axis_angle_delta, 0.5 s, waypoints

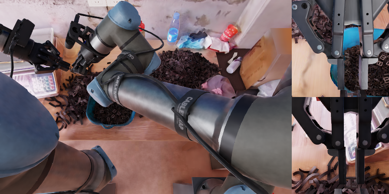R 445 260 239, 0 71 -71, 100 0 -1, 21. L 446 293 246, 0 -70 -71, -100 0 0, 14. Camera 75 1 750, 44 -1 -90, 0 -100 1

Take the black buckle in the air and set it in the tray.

right position: 0.1 -0.4 0.3; rotation: -0.40 0.85 -0.35 0.2; gripper: 2.2
left position: 1.9 2.5 0.0; rotation: 0.08 0.04 1.00 0.4; gripper: 0.0
